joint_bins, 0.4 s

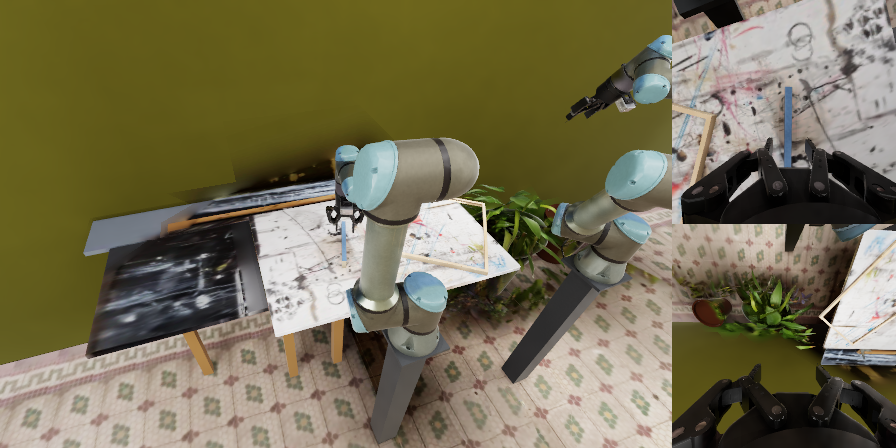R joints 44 -128 112 -96 -70 -40, 372 -446 423, 49 0 -87, 2 100 1, 87. L joints 79 -91 128 -127 -90 11, 422 441 100, 0 1 -100, 35 93 1, 56. Camera -430 807 929, 70 -27 -66, -35 -94 1

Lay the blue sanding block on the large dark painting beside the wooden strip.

128 128 128 128 128 128 255 128 150 139 95 127 128 144
